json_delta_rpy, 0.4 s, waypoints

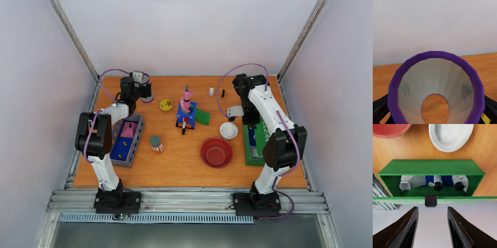R 306 -284 198, -1 -31 -95, 100 -7 1, 38. L 553 231 167, 91 -17 -39, -18 -98 1, 74. Camera -160 -12 966, 51 2 -86, 1 -100 -1

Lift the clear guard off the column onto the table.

{"right": {"position": {"x": 0.1, "y": 0.0, "z": 0.0}, "grip": 0.41}, "left": {"position": {"x": 9.0, "y": 11.3, "z": -43.4}, "rotation": {"roll": -0.1, "pitch": -1.1, "yaw": 3.5}, "grip": 0.74}}
